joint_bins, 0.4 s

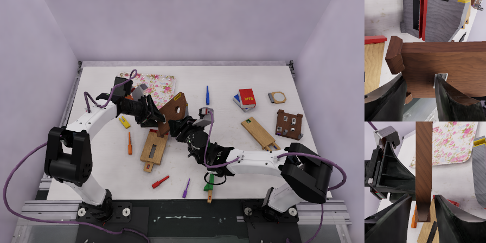R joints 62 87 42 36 38 47, 279 43 192, 91 39 -12, 23 -73 -65, 30. L joints -13 93 66 -32 41 -37, 316 106 144, 23 -73 -64, 10 -64 76, 39. Camera -189 24 952, 53 -1 -85, 0 -100 0

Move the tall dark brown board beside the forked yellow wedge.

128 128 128 128 127 128 77 128 128 128 128 128 128 0
